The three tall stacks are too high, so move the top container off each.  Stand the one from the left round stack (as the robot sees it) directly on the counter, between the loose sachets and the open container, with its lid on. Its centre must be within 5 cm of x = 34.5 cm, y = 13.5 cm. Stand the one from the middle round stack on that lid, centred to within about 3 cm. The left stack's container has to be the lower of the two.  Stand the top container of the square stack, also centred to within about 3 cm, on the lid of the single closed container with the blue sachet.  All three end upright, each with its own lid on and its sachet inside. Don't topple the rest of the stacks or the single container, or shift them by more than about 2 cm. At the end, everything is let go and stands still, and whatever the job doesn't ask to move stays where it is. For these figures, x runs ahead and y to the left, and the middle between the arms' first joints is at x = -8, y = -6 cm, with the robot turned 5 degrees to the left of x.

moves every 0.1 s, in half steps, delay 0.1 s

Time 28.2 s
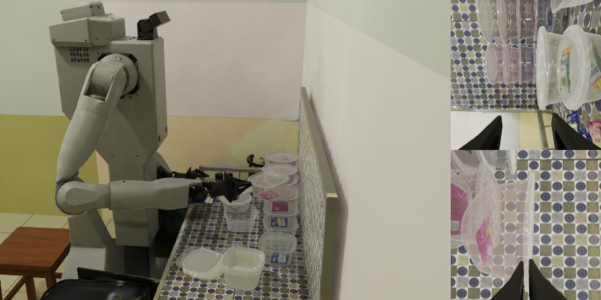C520 R525684649593501537501400500005e371673596 L481720739598500481500600500046e352662801

hold
hold
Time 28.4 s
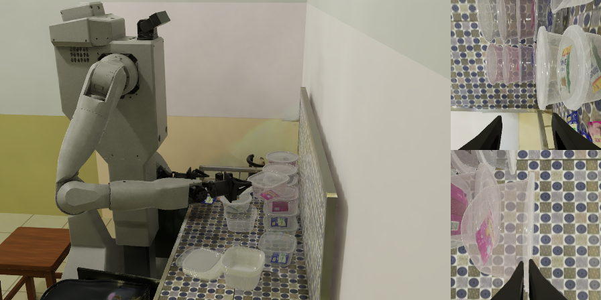C520 R525684649593501537501400500005e371673596 L481720739598500481500600500046e352662801

R500486500
R500478500
R500466500
R500454500
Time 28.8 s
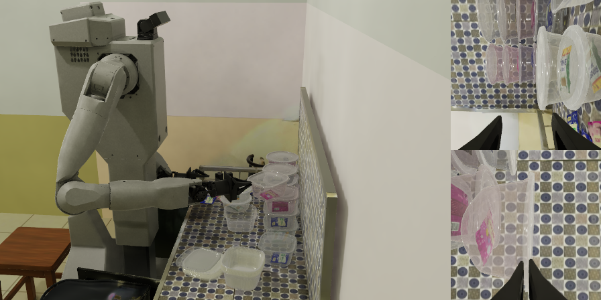C520 R525683650593503538503400501005e371673596 L481720739598500481500600500046e352662801

R502462496
R501482494
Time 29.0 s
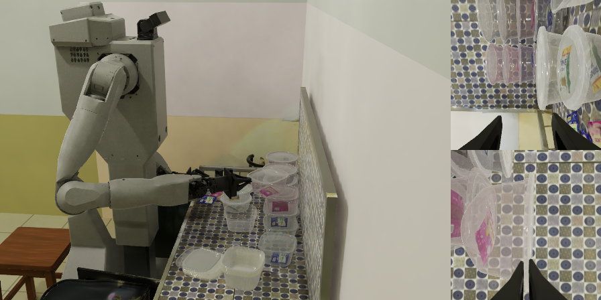C520 R525678650593501538501400500005e371672595 L481720739598500481500600500046e352662801

R500496496
R500498496
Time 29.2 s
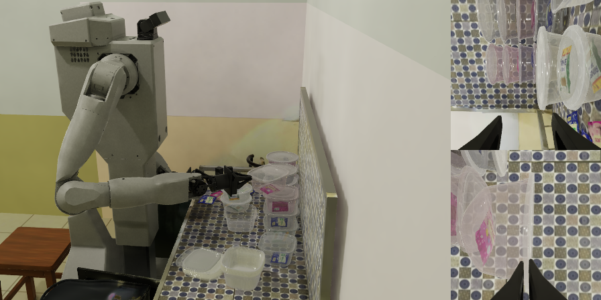C520 R525678650593501538501400500005e371672595 L481720739598500481500600500046e352662801

hold
R501500490500508500496
R500500480500516502496
R501500470500526502496
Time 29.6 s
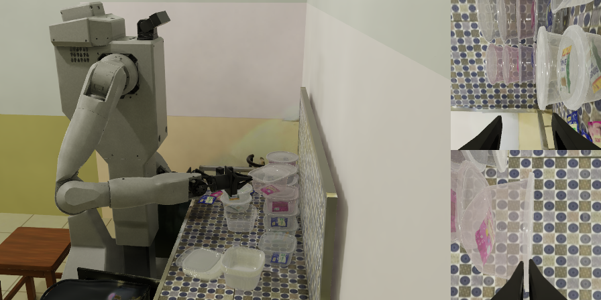C520 R526678647595502532502400501005e371672596 L481720739598500481500600500046e352662801

R499496468502534502496
R501498468502538502496
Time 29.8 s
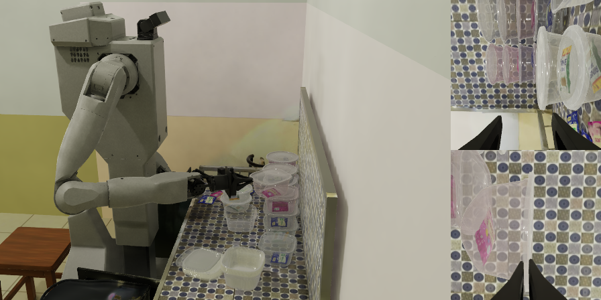C520 R526678643598503521503400501005e369674599 L481720739598500481500600500046e352662801

R505496467502538502496
R510494465502536502496
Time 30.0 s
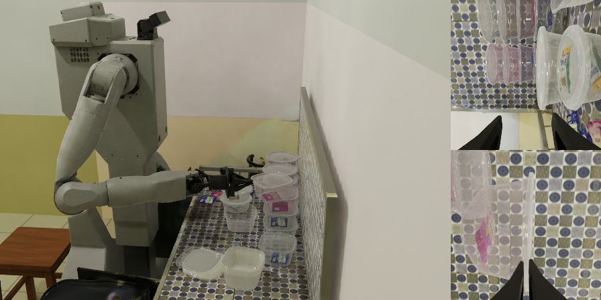C520 R526679641599504510504400500005e368675603 L481720739598500481500600500046e352662801

R513494467500536500496
R519492468500538500496
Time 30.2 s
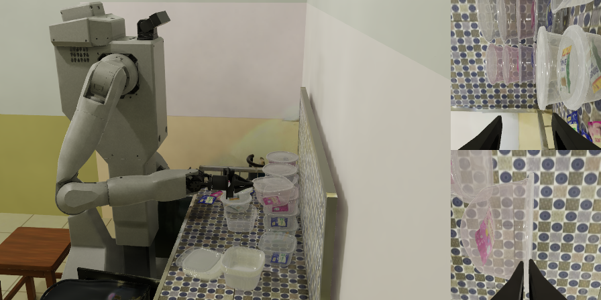C520 R526679636600506494506400500005e368678609 L481720739598500481500600500046e352662801

R525496471502538500496
R526518475502532500496
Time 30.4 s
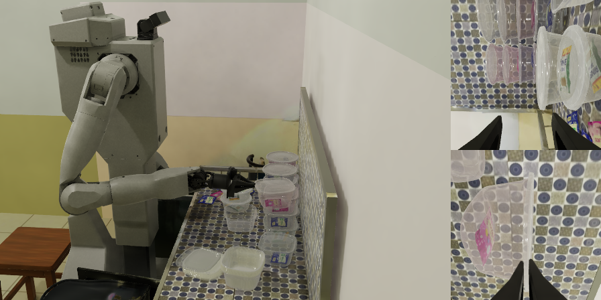C520 R528678633598506483506400499005e370680613 L481720739598500481500600500046e352662801

R524546477500524500496
R514568484500514502496
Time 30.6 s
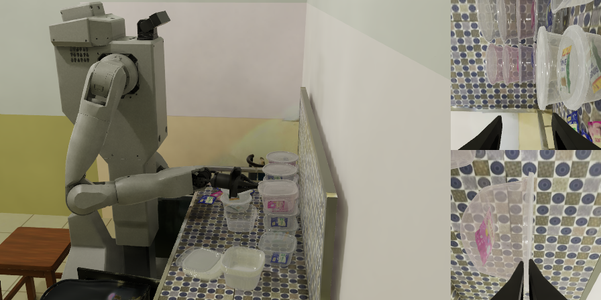C520 R531681629596505471505400498005e373683620 L481720739598500481500600500046e352662801

R507572493
R504574500
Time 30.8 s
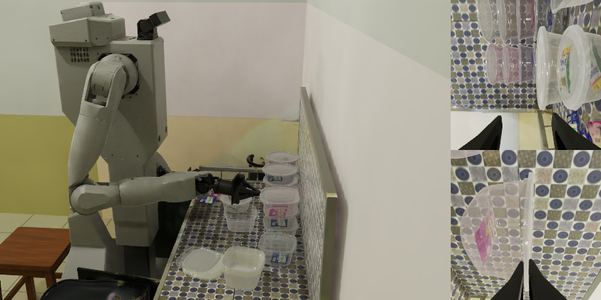C520 R532688628595505468505400499005e374684623 L481720739598500481500600500046e352662801

R502548502
R500550504
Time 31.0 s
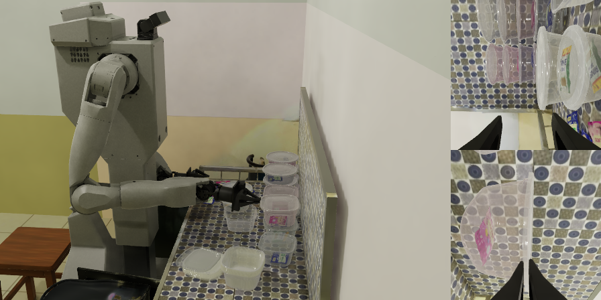C520 R532696627594507468507400499005e374684624 L481720739598500481500600500046e352662801

R500558504
R501568506
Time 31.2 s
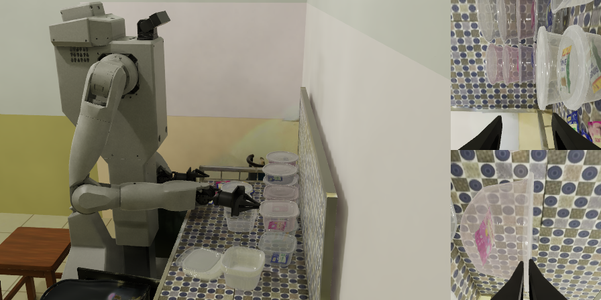C520 R532698628595505468505400499005e374685625 L481720739598500481500600500046e352662801

R500556504
R502538504
